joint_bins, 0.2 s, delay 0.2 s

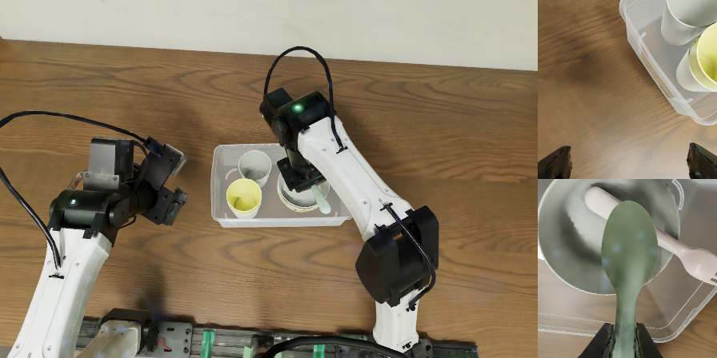R joints 33 117 110 -90 10 6, 322 -78 158, -2 -21 -98, 45 -87 18, 14. L joints -2 64 57 -53 14 23, 273 205 190, 46 -24 -85, -46 -89 0, 70. Camera 23 6 907, 37 1 -93, 6 -100 2

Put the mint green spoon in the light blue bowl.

128 127 111 143 128 128 0 128 128 128 128 128 128 193
